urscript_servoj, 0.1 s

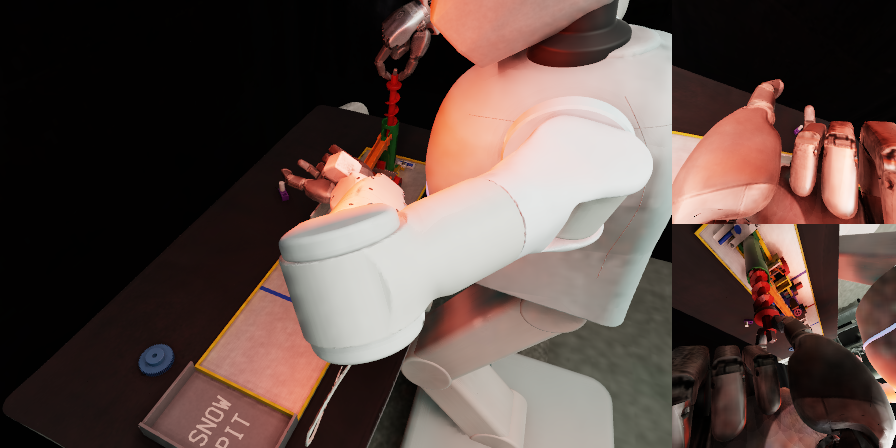R joints 133 -104 -31 121 -110 33 22, 339 -327 285, 0 15 -99, -99 -17 -2, 14, tips -49 -81 194, -46 -104 195, -28 -77 96, -8 -81 90, 9 -89 81. L joints 109 -55 -44 132 126 24 6, 419 60 264, 97 -17 19, -12 -96 -27, 47, tips -57 65 197, -55 122 198, -29 79 95, -10 81 92, 9 87 82. Camera 94 682 765, 27 -68 -68, -93 -36 0
servoj([2.3181, -1.8173, -0.5452, 2.1040, -1.9257, 0.5833, 0.3886]) # right
rq_move(217) # right
set_thumb([-0.049, -0.081, 0.194]) # right
set_index([-0.046, -0.104, 0.195]) # right
set_middle([-0.028, -0.077, 0.096]) # right
set_ring([-0.008, -0.081, 0.090]) # right
set_little([0.009, -0.089, 0.081]) # right
servoj([1.9062, -0.9664, -0.7607, 2.2974, 2.1985, 0.4257, 0.1034]) # left
rq_move(134) # left
set_thumb([-0.057, 0.065, 0.197]) # left
set_index([-0.055, 0.122, 0.198]) # left
set_middle([-0.029, 0.079, 0.095]) # left
set_ring([-0.010, 0.081, 0.092]) # left
set_little([0.009, 0.087, 0.082]) # left

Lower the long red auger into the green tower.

servoj([2.3075, -1.8171, -0.5658, 2.1006, -1.9357, 0.5568, 0.3809]) # right
rq_move(255) # right
rq_move(126) # left
set_index([-0.055, 0.121, 0.198]) # left
set_little([0.009, 0.088, 0.082]) # left
